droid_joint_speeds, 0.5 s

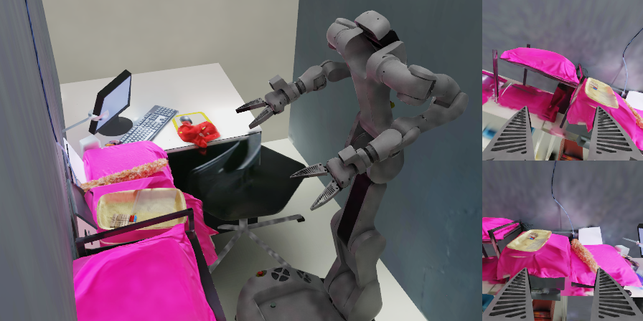R joints -144 3 8 -167 4 -24 7, 232 -252 206, 93 2 -36, 2 -100 1, 119. L joints 141 -18 -9 -167 -17 31 -12, 230 254 200, 93 -1 -36, 11 -94 32, 119. Base. Camera 927 1473 1276, -30 -77 -56, -93 37 0

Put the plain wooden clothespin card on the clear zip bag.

[0.00, 0.00, 0.00, 0.00, 0.00, 0.00, 0.00, 0.01, 0.00, 0.00, 0.00, 0.00, 0.00, 0.00, 0.00, 0.01, 0.038, -0.034, 0.000]
